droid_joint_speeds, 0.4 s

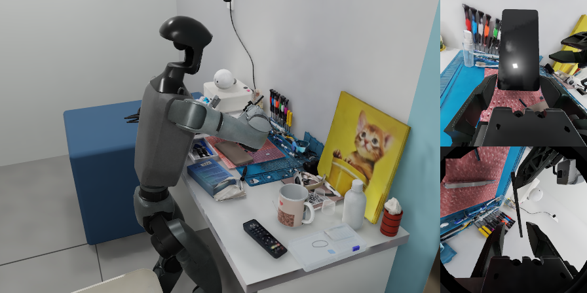R joints -81 -23 67 15 -60 -13 10, 318 150 141, 31 88 -36, -44 47 76, 36. L joints -1 13 35 -16 -29 28 -43, 287 227 82, 94 -32 -11, -27 -90 34, 71. Camera -248 -1051 739, 30 82 -49, 94 -35 0

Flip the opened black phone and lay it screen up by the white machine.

[0.41, 0.26, -0.55, -0.06, 1.24, 0.40, 0.68, 0.55, -0.10, 0.41, 0.30, -0.06, -0.06, 0.44, 0.24, 0.36]
